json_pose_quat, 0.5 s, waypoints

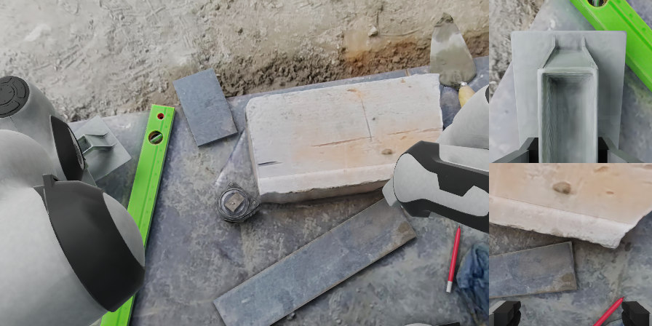R 281 -257 135, -17 11 -98, 16 -98 -14, 78. L 460 368 93, -1 1 -100, -88 -48 0, 30. Camera 105 96 1059, 29 -5 -96, -17 -99 0
{"right": {"position": [0.281, -0.257, 0.135], "rotation": [0.064, -0.991, -0.086, 0.078], "gripper": 0.078}, "left": {"position": [0.460, 0.368, 0.093], "rotation": [0.005, -0.861, 0.509, 0.006], "gripper": 0.030}}

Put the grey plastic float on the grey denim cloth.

{"right": {"rotation": [0.062, -0.992, -0.085, 0.077]}, "left": {"position": [0.459, 0.400, 0.058], "rotation": [0.000, -0.854, 0.521, -0.002], "gripper": 0.023}}
